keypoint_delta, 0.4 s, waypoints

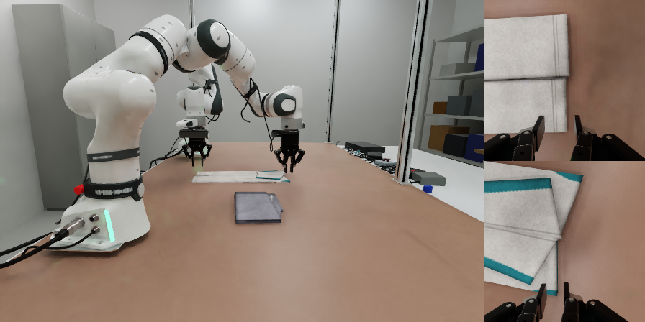R 204 289 1149, -1 100 -2, 98 1 19, 25. L -208 286 1255, 1 100 -1, -100 1 -1, 39. Camera 340, 0 21 98, 100 0 0

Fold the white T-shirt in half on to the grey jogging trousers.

R495521502507500507499499503 L499523492495500501504500502
